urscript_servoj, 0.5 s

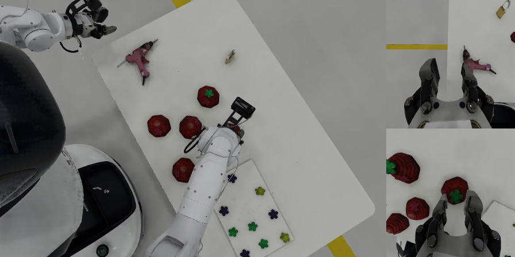R joints -37 -75 42 -72 -57 16 65, 521 -75 56, 39 16 -91, 38 -92 0, 38. L joints 127 -30 -104 -117 29 15 -6, 356 434 152, 82 2 -58, 2 -100 0, 55. Camera 306 -177 1107, 10 17 -98, 86 -52 0
servoj([-0.6488, -1.3156, 0.7369, -1.2501, -0.9862, 0.2725, 1.1346]) # right
rq_move(175) # right
servoj([2.2094, -0.5277, -1.8187, -2.0368, 0.5121, 0.2556, -0.1116]) # left
rq_move(141) # left

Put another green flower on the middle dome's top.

servoj([-0.6487, -1.3121, 0.7388, -1.2692, -0.9860, 0.2803, 1.1505]) # right
rq_move(173) # right
rq_move(139) # left
